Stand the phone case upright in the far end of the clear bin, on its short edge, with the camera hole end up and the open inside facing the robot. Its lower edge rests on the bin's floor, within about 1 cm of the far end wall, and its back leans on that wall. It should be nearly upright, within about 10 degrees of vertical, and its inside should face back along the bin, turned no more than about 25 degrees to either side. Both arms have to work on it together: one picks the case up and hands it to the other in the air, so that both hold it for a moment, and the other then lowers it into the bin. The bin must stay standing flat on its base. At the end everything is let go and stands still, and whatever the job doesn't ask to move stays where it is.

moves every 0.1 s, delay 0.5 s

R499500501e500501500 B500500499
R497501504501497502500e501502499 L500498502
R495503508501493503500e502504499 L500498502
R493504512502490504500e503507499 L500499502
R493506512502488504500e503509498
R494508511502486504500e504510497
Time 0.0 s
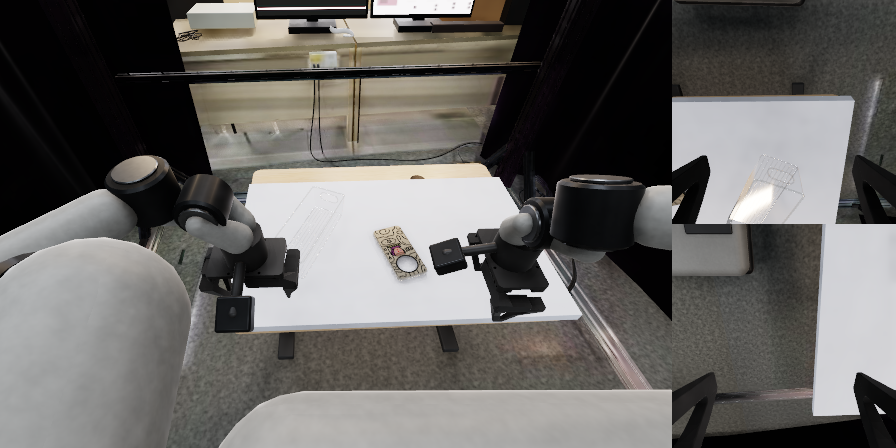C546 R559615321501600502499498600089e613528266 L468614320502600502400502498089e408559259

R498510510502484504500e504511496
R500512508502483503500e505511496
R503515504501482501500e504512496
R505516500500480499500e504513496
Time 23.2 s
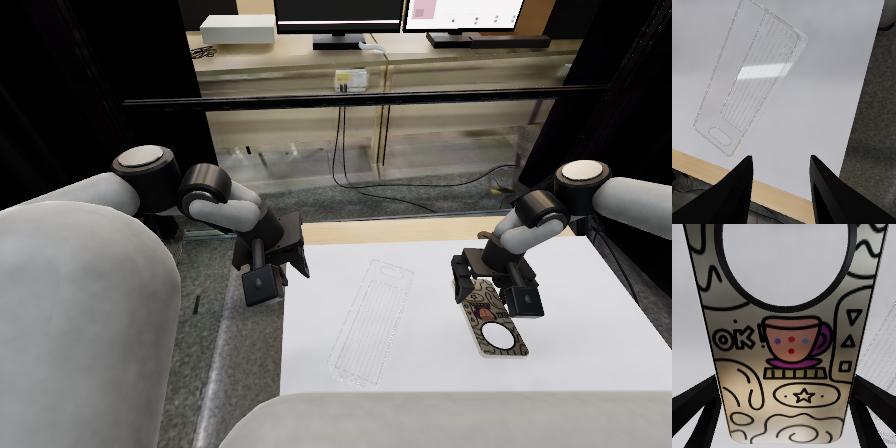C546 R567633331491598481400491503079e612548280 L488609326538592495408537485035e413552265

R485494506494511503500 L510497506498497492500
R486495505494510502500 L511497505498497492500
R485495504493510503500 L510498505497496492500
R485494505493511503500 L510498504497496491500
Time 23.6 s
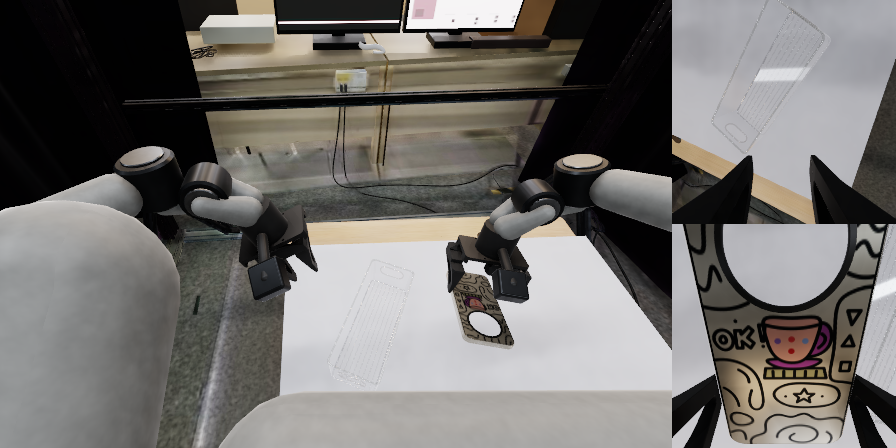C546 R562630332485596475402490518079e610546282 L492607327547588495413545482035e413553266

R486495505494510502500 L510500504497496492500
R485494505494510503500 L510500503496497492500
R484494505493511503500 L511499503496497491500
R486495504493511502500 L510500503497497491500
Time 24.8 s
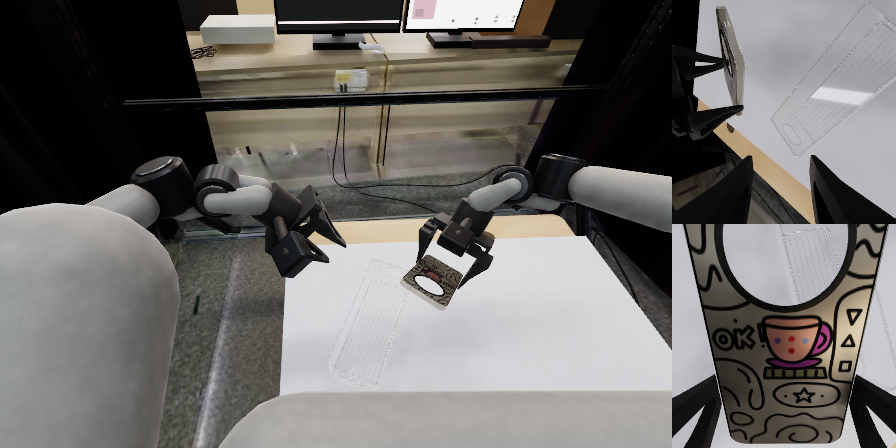C546 R547625339463585463422493562079e606547286 L503601333570571496431567472035e416562268

R493497502497505501500e497495503 L504502502497498496500
R492496504498504501500 L504503501498498496500
R493495505499504502500 L503503501498498496500
R493496503499504502500 L503504500498498497500
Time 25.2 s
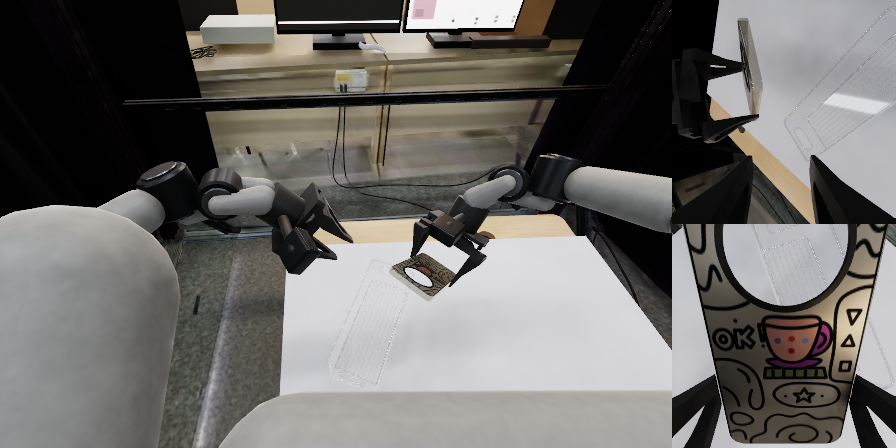C546 R544624339457582462428494569079e606547287 L506600333575567496436570469035e417564268

R493496503499504502500 L503503501498498497500
R493497503498504502500 L503502501498498497500
R493496503498504502500 L503502501498498496500
R492496503499504502500 L503503501497498496500
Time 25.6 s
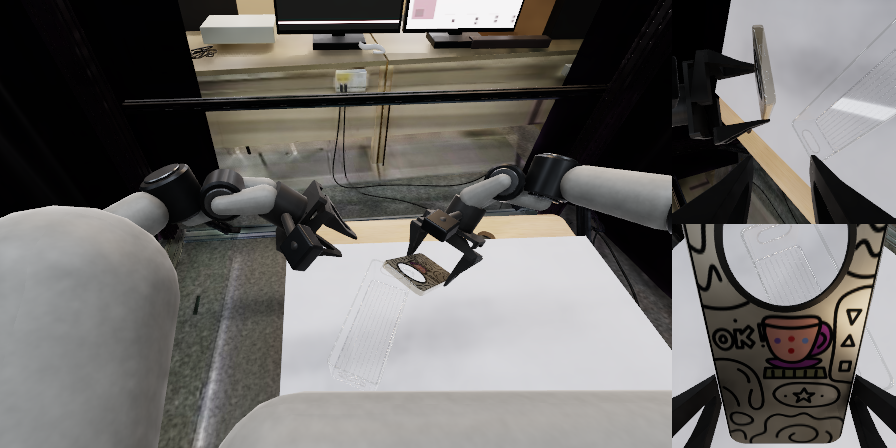C546 R542623340455581461432497573079e605546288 L507599334577563496439572468035e418565268

R493496503499504502500 L503503501497498496500
R492496502498503502500 L503503501497498497500
R493497502498504502500 L504503501497498496500
R492497502498504502500 L503503502498498496500
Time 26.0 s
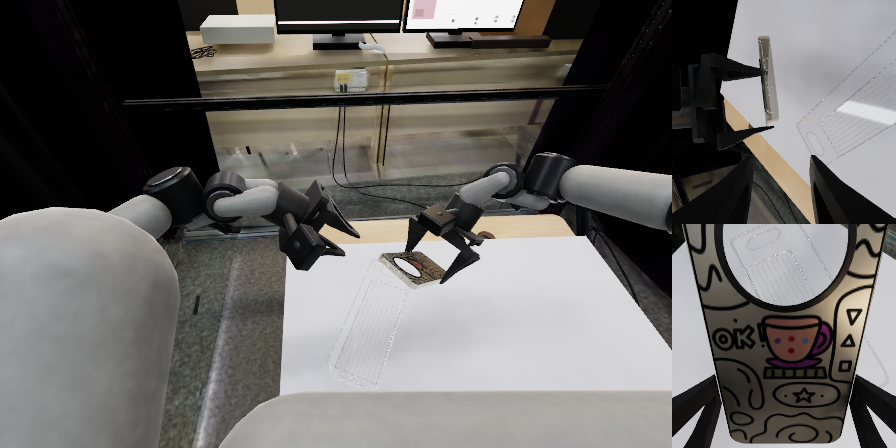C546 R541623341452579462436499577079e605546288 L509599334579561497441574467035e418566268

R494497501 L502503501498498497500
R495498500 L501505499
R495498500 L500505499
R496498501 L500505499
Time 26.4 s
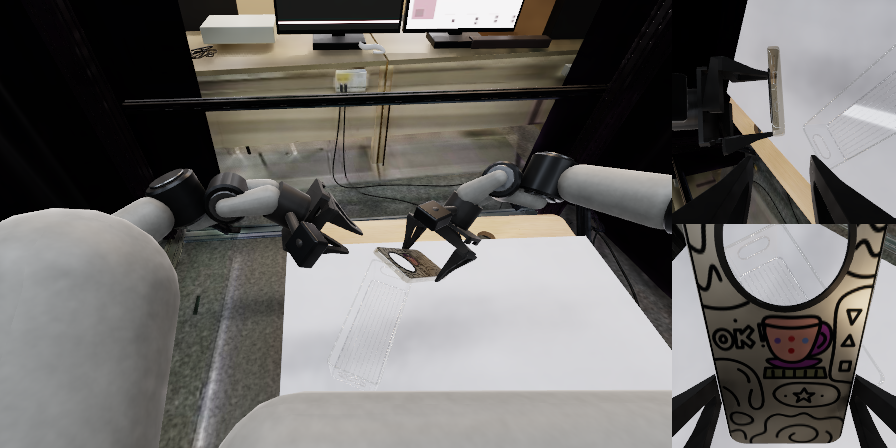C546 R539622342449577462441500581079e605546288 L510598335581558497444576465035e419567268

R496498501 L500504499
R496498501 L500503500
R497498501
R498499500
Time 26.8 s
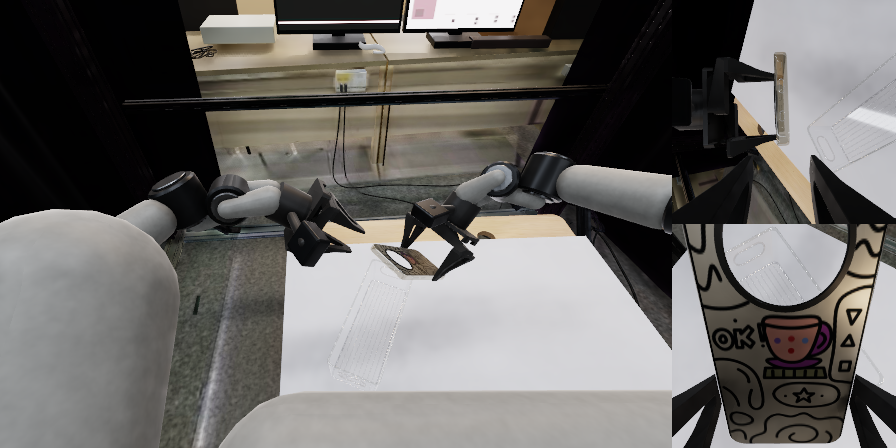C546 R539622342448577462442501582079e604547288 L510598335582557497446576465035e419568268

hold
hold
hold
hold
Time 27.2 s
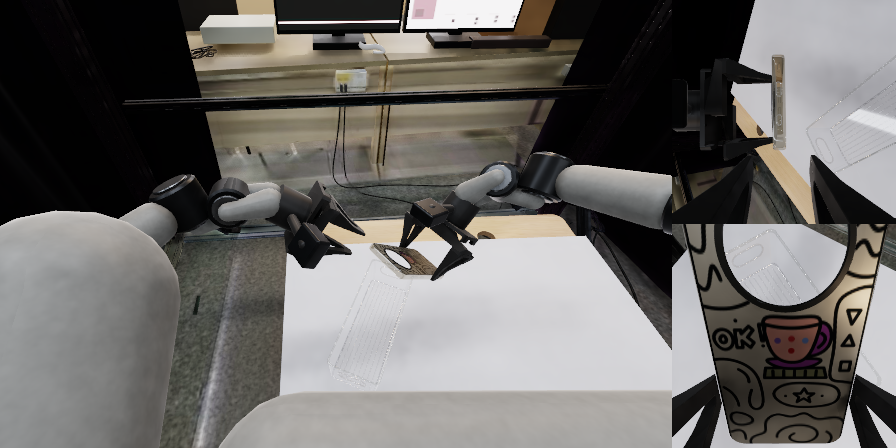C546 R538622342448576462443501582079e604547288 L510599335583556497447576463035e419569268

L503503500500500500495
L507505500500500500495
L508505501
L507506500
L506506500
L506506500
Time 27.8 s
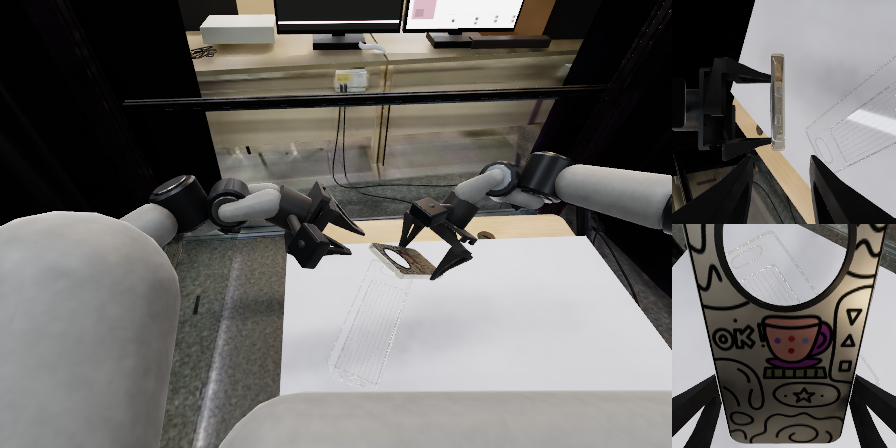C546 R538622342447576463443501582079e604547288 L511599335583556498447576463034e420569268

L505505500
L504505500
L504505499
L504505499
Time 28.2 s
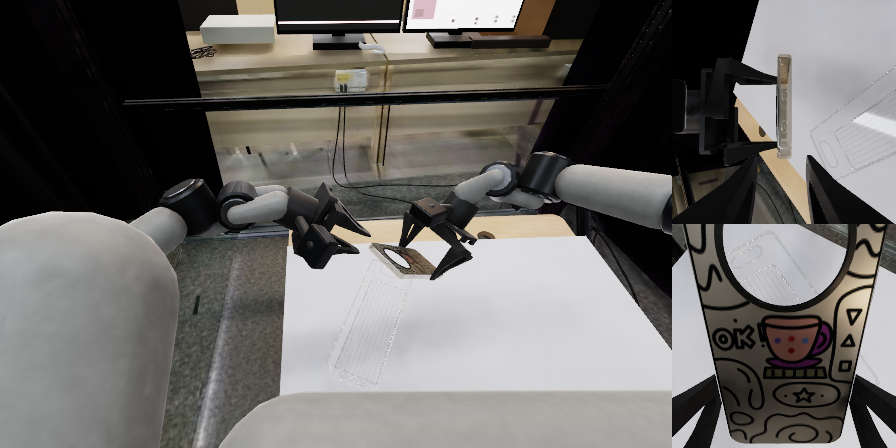C546 R538622342447576463443501582079e604547288 L514600336583555498448577463030e421572269

L503505500
L503505500
L503505500
L504504499
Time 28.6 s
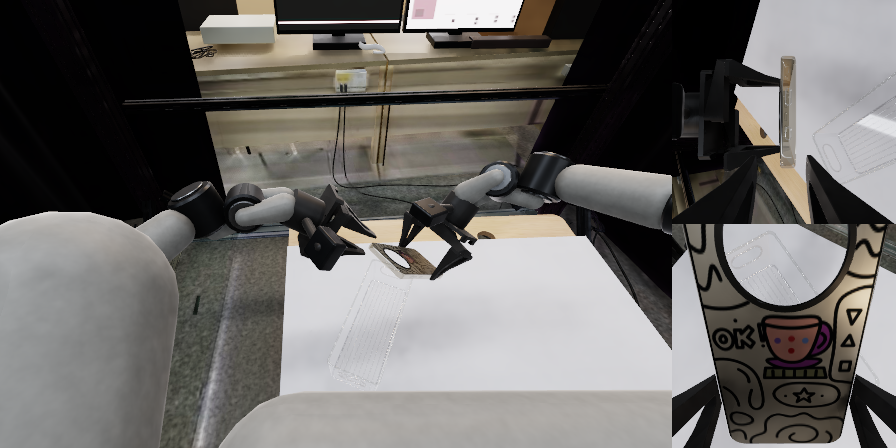C546 R538622342447576463443501582079e604547288 L516601336584555498449577463030e423573269

L504505499
L504505499
L504505499
L503506500
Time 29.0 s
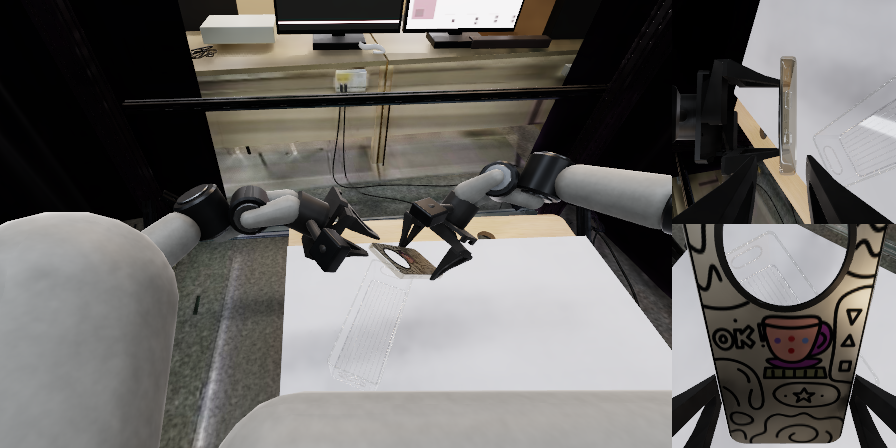C546 R538622342447576463443501582079e604547288 L517602336584554498449577463030e424575270

L501505500499501502494
L500504499499501501494
L499501499500500501488
L500499500501500501488
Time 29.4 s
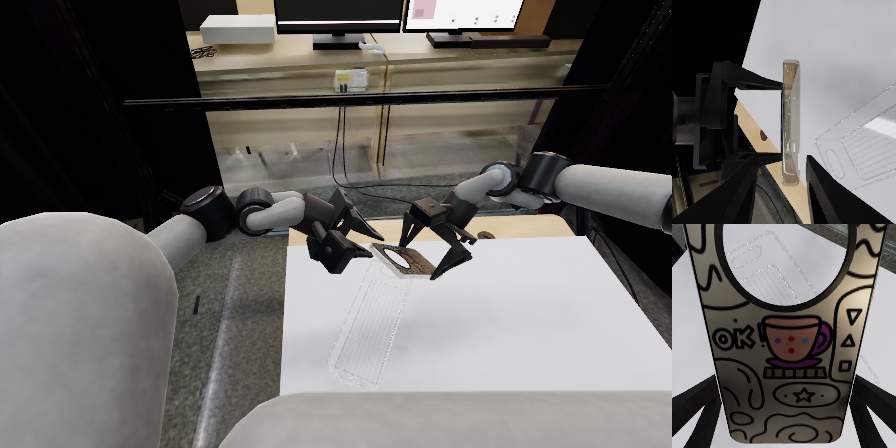C546 R538622342447576463443501582079e604547288 L519603336584554498449578463030e425576270

L499500499501501501489
L500499498501501501494
hold
hold
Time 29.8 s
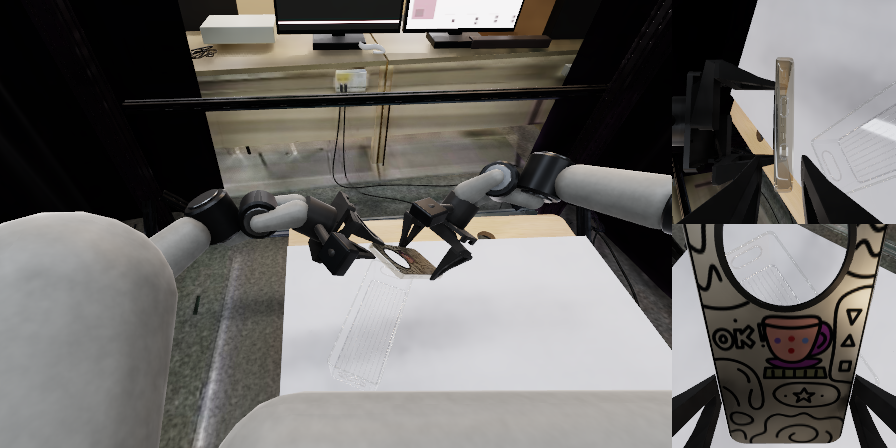C546 R538622342447576463443501582079e604547288 L520604337583555497448577462020e425576270

hold
L500499500500501500504
hold
hold
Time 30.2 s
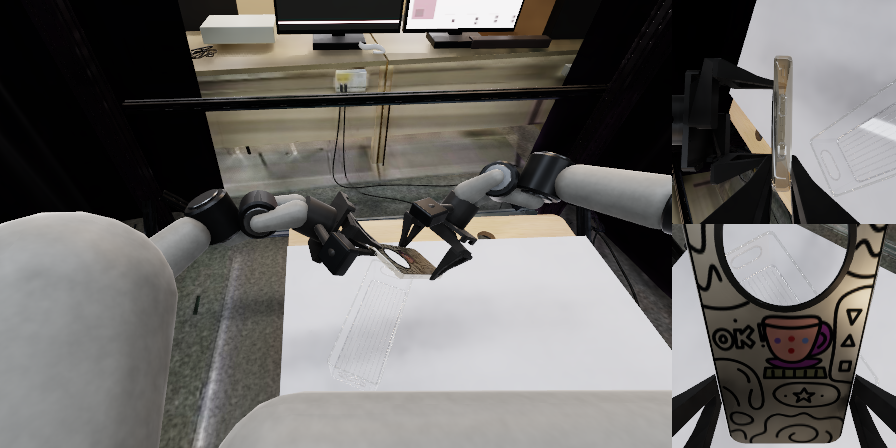C546 R538622342447576463443500582079e604547288 L519605337583556498448576462011e425576270

hold
R501500500500500500514
R501500500500500500511
R501500500500500500508
L499501502
L499500502
hold
